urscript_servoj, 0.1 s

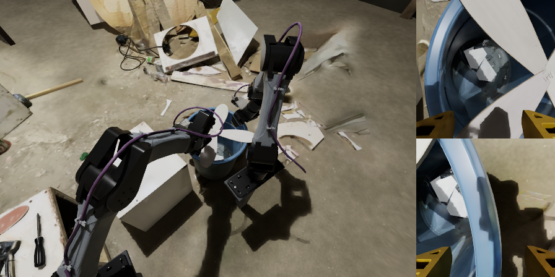R joints -42 126 51 -8 -17 -39, 273 -462 -53, 29 14 -95, -1 -99 -15, 53. L joints -67 138 94 -17 -16 -69, 251 -204 24, 43 -31 -85, 2 -93 35, 48. Camera -124 1 697, 45 -31 -84, -57 -82 -1
servoj([-0.7319, 2.1927, 0.8860, -0.1397, -0.3045, -0.6803]) # right
rq_move(110) # right
servoj([-1.1741, 2.4168, 1.6371, -0.3023, -0.2793, -1.2087]) # left
rq_move(123) # left

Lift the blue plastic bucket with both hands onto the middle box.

servoj([-0.7175, 2.1985, 0.9045, -0.1243, -0.2923, -0.6610]) # right
rq_move(113) # right
